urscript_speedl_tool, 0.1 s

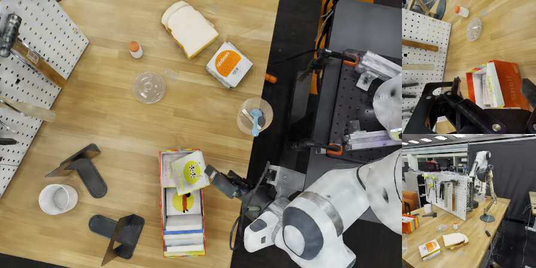R 38 902 32, -63 54 56, 59 80 -11, 87. Camera 1063, 0 99 13, 100 0 0

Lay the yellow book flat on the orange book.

speedl(in_tool([-0.092, 0.028, 0.002, 0.05, -0.39, -0.31]), a=5)
rq_move(0)
